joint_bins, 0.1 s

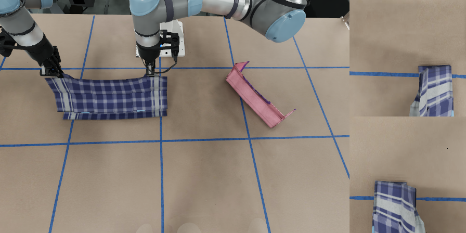R joints 45 -87 126 -95 120 144, 383 -388 197, 0 0 -100, -100 1 0, 12. L joints -27 -149 -94 -71 -108 -161, 383 -40 195, -1 0 -100, 100 -1 -1, 12. Camera 851 -5 809, -41 7 -91, 5 100 5

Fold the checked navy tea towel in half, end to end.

137 139 126 112 132 118 0 121 122 131 133 124 133 0
